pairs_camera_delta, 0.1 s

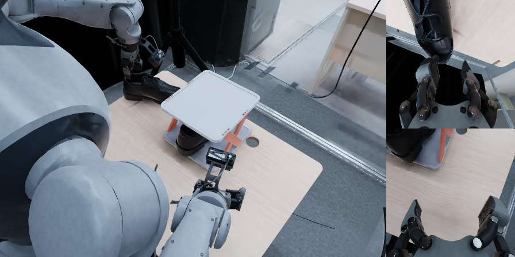R 78 167 777, 25 -6 97, 94 27 -22, 120. L -237 -215 1070, -12 60 79, -29 74 -61, 42. Camera 836, 0 -64 -77

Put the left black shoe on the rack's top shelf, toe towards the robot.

R: position x=+0 y=+0 z=+0 rotation rx=+0.0 ry=+0.1 rz=+0.0 grip=+1 | L: position x=+1 y=+2 z=+0 rotation rx=-0.1 ry=+0.2 rz=+0.0 grip=+1
